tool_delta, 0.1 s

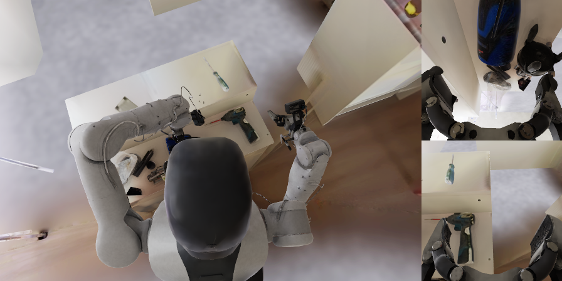R 290 930 436, -33 27 90, 94 2 34, 120. L -166 1036 344, -16 99 -4, 37 2 -93, 120. Camera 1200, -1 96 29, 100 1 0

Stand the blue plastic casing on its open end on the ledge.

L513503513499496502500
